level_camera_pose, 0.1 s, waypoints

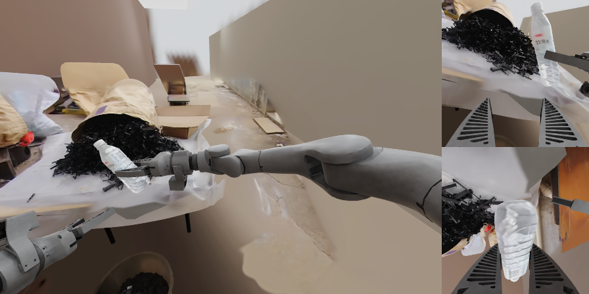R -333 348 518, -99 14 8, -10 -11 -99, 59. L -388 439 390, 9 37 93, 93 -36 5, 101. Base. Camera 490, 0 46 89, 100 1 0
R417587380401514508490489401059 L403610347509537593593464505101 B500500500

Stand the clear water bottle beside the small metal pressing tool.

R414587377401514505493489401048 L402586358526514596584448485102
